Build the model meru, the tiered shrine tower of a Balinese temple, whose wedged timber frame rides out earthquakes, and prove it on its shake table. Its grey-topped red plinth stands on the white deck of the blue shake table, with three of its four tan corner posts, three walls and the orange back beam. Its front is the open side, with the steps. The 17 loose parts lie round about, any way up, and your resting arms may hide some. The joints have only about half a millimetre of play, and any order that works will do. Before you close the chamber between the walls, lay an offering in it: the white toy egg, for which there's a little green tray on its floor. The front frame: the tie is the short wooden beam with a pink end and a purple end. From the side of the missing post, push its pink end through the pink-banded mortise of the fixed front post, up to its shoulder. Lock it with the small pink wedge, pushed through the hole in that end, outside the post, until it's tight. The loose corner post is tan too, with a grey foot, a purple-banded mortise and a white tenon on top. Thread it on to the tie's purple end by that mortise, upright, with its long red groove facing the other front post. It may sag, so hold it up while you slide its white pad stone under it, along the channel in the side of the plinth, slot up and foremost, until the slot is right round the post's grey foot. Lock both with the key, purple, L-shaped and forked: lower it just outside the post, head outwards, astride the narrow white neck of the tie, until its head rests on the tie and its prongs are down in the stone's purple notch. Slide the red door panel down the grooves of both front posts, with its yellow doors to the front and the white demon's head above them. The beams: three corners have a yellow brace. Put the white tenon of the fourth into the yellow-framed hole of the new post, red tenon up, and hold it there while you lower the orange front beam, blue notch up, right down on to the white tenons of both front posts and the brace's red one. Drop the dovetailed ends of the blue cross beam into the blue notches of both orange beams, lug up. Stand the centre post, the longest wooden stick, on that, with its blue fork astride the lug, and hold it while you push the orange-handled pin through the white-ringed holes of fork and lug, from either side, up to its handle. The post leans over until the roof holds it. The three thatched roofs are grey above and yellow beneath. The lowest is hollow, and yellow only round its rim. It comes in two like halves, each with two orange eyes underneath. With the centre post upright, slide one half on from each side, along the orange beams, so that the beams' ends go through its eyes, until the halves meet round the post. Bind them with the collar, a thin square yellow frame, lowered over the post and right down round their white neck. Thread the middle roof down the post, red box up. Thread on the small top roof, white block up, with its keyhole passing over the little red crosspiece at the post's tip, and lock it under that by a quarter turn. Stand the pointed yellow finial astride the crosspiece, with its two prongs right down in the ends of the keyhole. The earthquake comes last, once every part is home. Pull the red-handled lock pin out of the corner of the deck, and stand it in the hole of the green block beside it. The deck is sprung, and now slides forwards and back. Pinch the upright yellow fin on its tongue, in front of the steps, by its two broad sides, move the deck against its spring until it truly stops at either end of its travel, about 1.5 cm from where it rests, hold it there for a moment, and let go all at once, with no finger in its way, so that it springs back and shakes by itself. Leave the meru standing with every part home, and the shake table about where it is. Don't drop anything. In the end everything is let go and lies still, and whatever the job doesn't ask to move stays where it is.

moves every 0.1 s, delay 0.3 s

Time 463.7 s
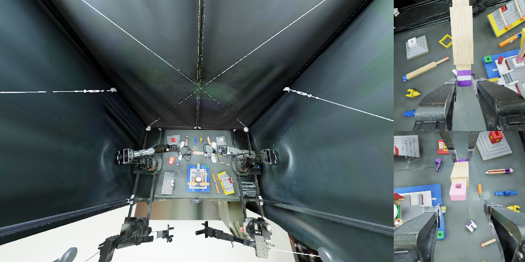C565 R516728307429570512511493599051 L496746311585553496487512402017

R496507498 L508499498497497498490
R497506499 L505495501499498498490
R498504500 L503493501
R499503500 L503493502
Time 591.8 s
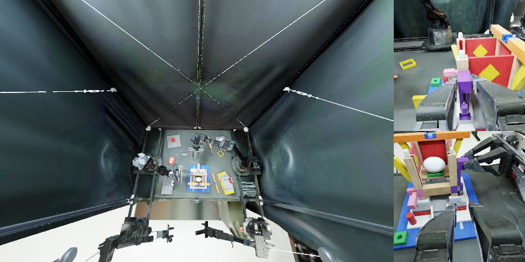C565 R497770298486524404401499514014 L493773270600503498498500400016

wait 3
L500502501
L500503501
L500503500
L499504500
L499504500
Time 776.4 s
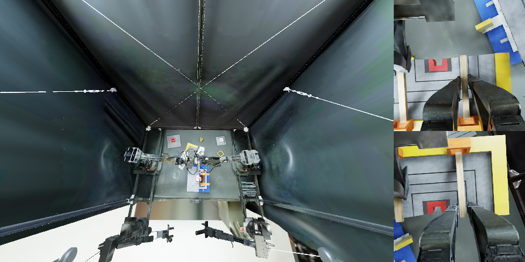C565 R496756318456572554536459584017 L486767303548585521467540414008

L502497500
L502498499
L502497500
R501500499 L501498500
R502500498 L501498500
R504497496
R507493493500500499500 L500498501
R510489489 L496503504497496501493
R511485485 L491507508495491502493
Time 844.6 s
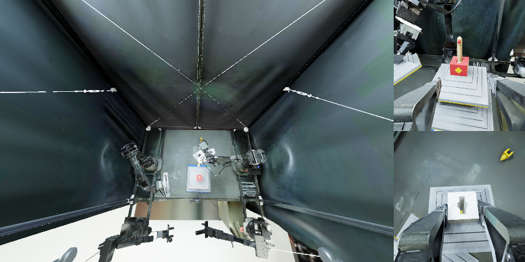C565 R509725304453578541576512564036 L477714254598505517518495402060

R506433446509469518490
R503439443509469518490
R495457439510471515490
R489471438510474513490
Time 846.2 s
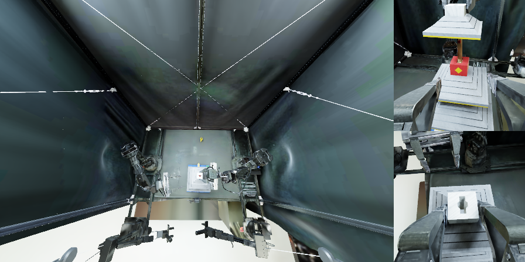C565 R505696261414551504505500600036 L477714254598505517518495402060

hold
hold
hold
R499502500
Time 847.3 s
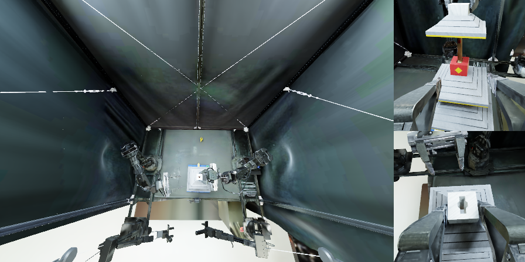C565 R505696260413550502503500600036 L477714254598505517518495402060

R502505502
R502504502
R502504502
R501502502
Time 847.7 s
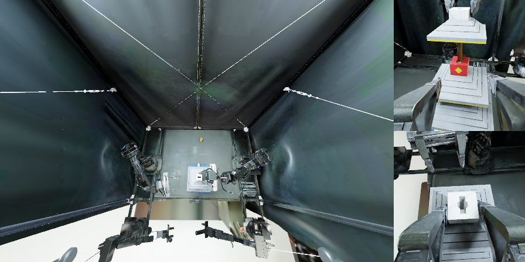C565 R504698259414550502503500600036 L477714254598505517518495402060

R501500502
R501499502
R501499502
R501498502
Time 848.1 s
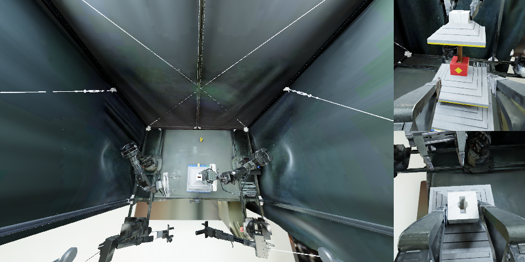C565 R504699259414551503503499600036 L477714254598505517518495402060

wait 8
R500501499
R500502499
R500502500
R499506501
R499506501
R499506500
R500505500
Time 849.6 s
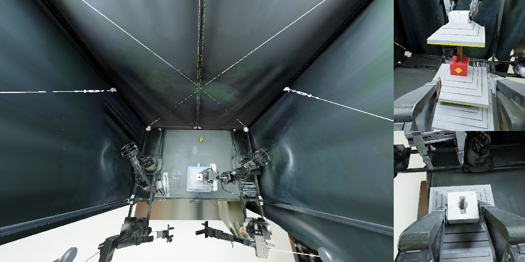C565 R505699260414551503503500600036 L477714254598505517518495402060

R500506500
R500508500
R499508501
R499505500
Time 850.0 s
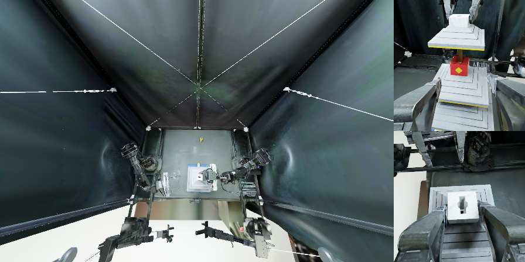C565 R505701260414551503503500600036 L477714254598505517518495402060

R499503501
hold
hold
hold
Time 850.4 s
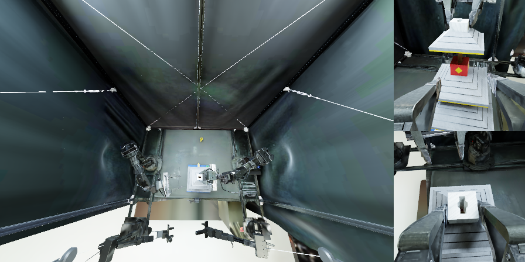C565 R505703260414551503503500600036 L477714254598505517518495402060

R498503500
R497504499500500501490
R498508499
R499512499
R499508500
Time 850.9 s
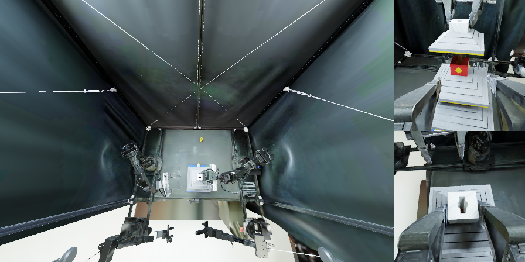C565 R505704260414551503503500600036 L477714254598505517518495402060

R500507500
R500508500
R500507500
R500507500
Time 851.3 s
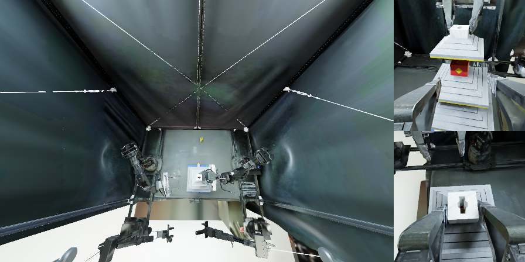C565 R505707260414550503503500600036 L477714254598505517518495402060

R500506500
R500508501500501499490
R500507501
R500505501
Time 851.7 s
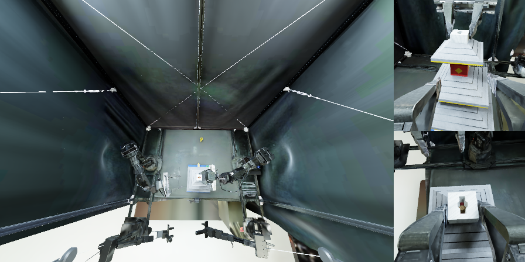C565 R505709260414550503503500600036 L477714254598505517518495402060

R500502500
hold
hold
hold
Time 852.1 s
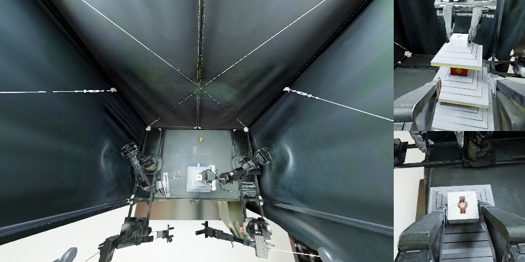C565 R505711260414551503504500600036 L477714254598505517518495402060

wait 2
R500501499
R500502499500499501490
R501505499
R501507500
R501508500
R501508501501500499490
R500506500
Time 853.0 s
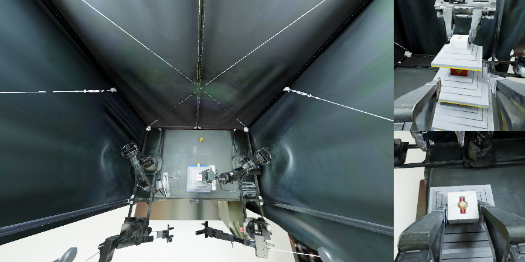C565 R505713260414550503503500600036 L477714254598505517518495402060

R500503500
R500502500
R500502500
hold
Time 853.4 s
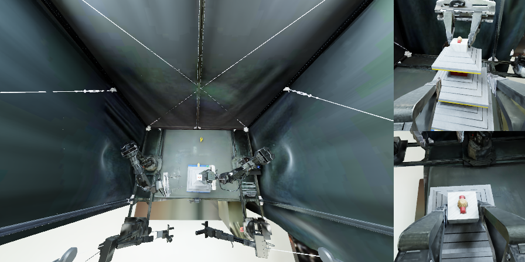C565 R505714260414551503503499600036 L477714254598505517518495402060

R500502500
hold
hold
R500502500
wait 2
R497500500501496501490
R495498501501492502490
R496498504502488502490
R498499507502486501490
R500501508502484500490
R500503509501484499490
R501505508501483498490
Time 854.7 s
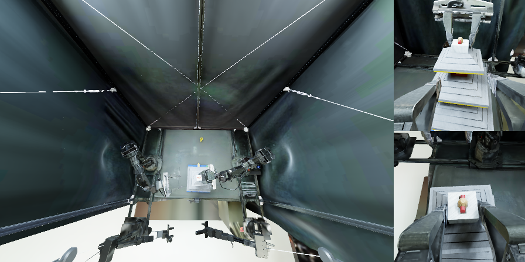C565 R505714259414550492489497599036 L477714254598505517518495402060

R502506508501483497490
R502507506500483497490
R502507505500482496490
R502507503499482496490
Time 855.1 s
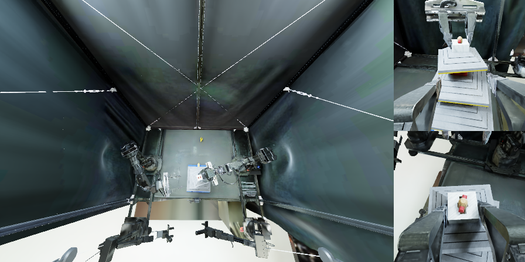C565 R506714259418551472466496594036 L477714254598505517518495402060

R501507502498481496490
R501506501498481496490
R501506500498481496490
R502505499498481496490
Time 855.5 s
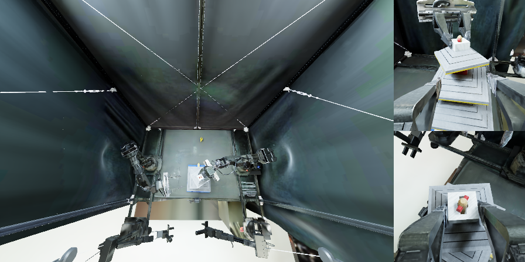C565 R507714259428551454444496583036 L477714254598505517518495402060

R502505498498480496490
R503505498498480496490
R503504498497480496490
R503504497497480496490
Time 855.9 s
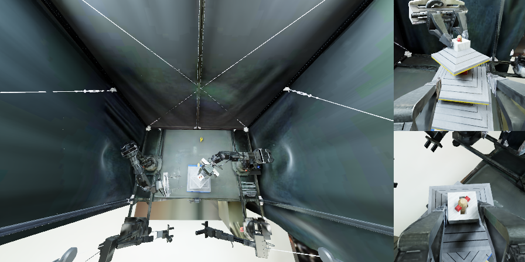C565 R507714259441552438426496568036 L477714254598505517518495402060

R504503497498479496490
R504503497498479496490
R504503498499479496490
R505502498499479497490
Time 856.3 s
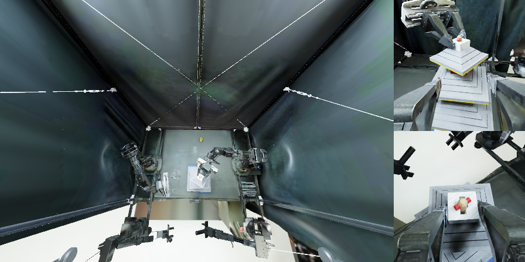C565 R508714259457552426413497549036 L477714254598505517518495402060

R505502498499479496490
R504502498499480497490
R504501498499480497490
R501501498498484498490
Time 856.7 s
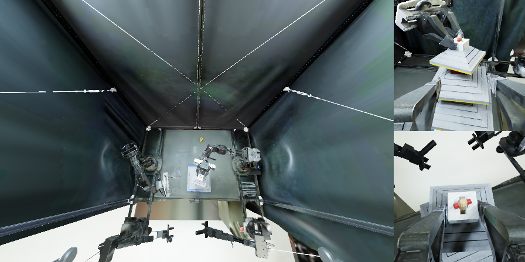C565 R508714259474552419404498529036 L477714254598505517518495402060

R498501500498489499490
R495501500498492500490
R496500499499494500490
R497500499499497500490
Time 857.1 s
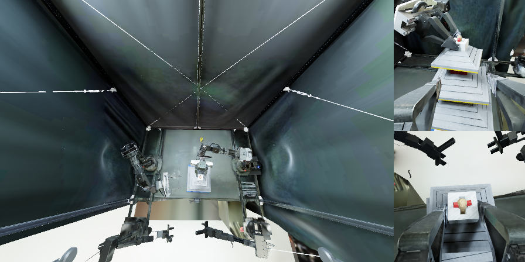C565 R508714258492551415400499509036 L477714254598505517518495402060

R498500500
R498501500
hold
R498500499
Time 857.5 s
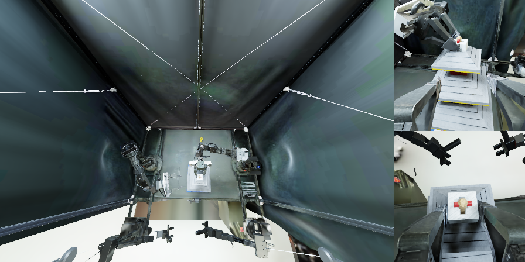C565 R507714258496551414400500504036 L477714254598505517518495402060

hold
hold
hold
hold
hold
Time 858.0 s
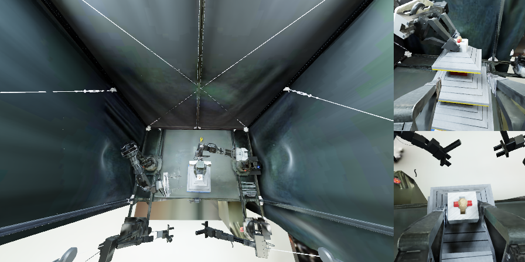C565 R507714258497550414400500504036 L477714254598505517518495402060

hold
R500500500500500500522
R499501500500500500522
R501498499500500501515
R501497500
R502497500
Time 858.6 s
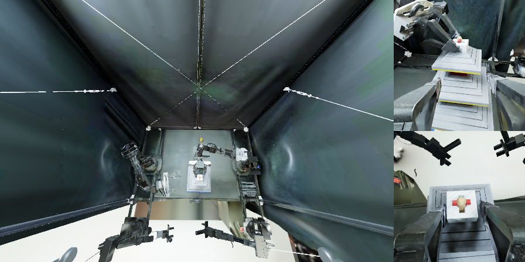C565 R506715258497551414400501504054 L477714254598505517518495402060

R502497499
R502497499
R502497500
R502497499
R503497501
R503497503
R503495509500500499500
R503493514
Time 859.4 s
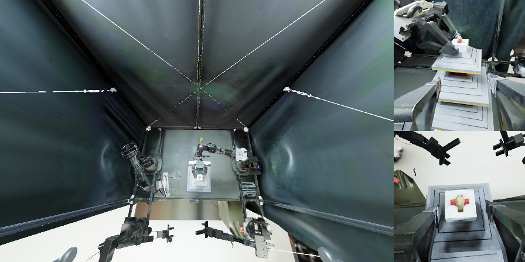C565 R506715258496551414400500504056 L477714254598505517518495402060

R500490521500502500500
R496491524499503500500
R490497528501506501500
R485503531503510501500
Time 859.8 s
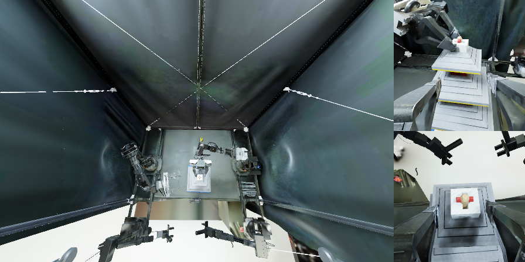C565 R508712262497551414400499503056 L477714254598505517518495402060

R483513536508514500500
R482520540511516499500
R484527545513517498500
R486530547514517498500
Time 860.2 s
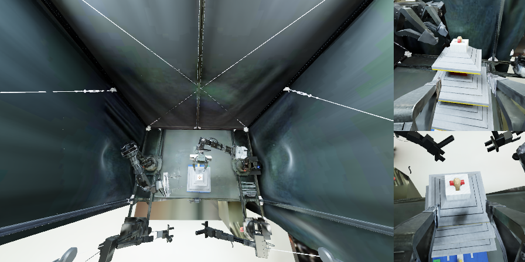C565 R505712271487554417401497513056 L477714254598505517518495402060

R486538548515515498500
R486545549516514496500
R487551550517513494500
R489554551517512493500
